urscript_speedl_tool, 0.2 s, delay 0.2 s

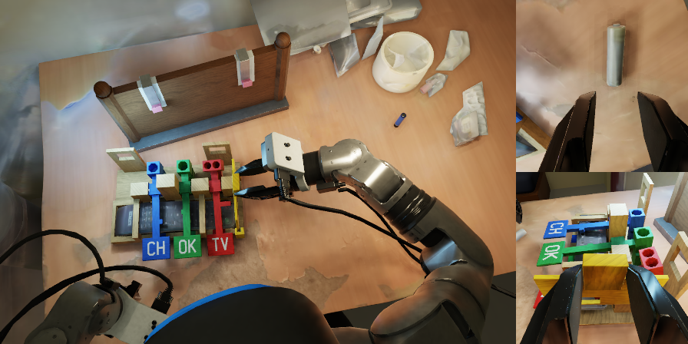R -27 574 191, -94 34 -9, -8 6 100, 29. L -203 643 6, 0 100 0, -42 0 -91, 30. Camera 687, 0 94 34, 100 0 0

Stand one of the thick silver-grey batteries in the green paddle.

speedl(in_tool([-0.012, 0.001, 0.000, -0.01, 0.00, -0.01]), a=5) # right
rq_move(254) # right
speedl(in_tool([0.000, 0.000, 0.000, 0.00, 0.00, 0.00]), a=5) # left
rq_move(160) # left
